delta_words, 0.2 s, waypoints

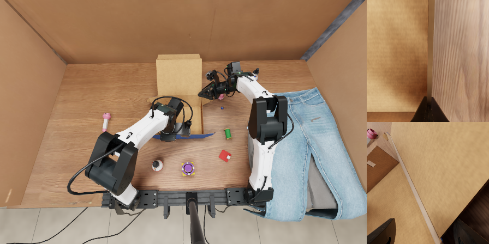R 84 736 447, -86 51 7, 39 54 75, 46. L -74 763 232, 0 100 -1, 1 -1 -100, 2. Camera 826, -1 93 36, 100 1 0

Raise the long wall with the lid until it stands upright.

R left 8 up 35 near 20 tipaway 7 ccw 6 tipleft 3 close 1 L right 0 tipaway 0 close 2
